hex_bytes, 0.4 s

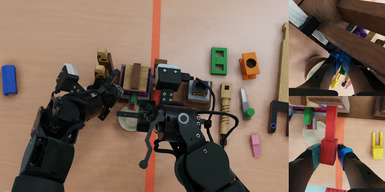R 20 812 206, -17 93 32, 98 19 -5, 18. L -57 845 265, 49 72 49, 51 -69 51, 0. Camera 914, 0 96 29, 100 0 0

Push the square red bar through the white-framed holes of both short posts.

7CC8058197FE7D17FBD3E8078097FB7EA7F680DFFF
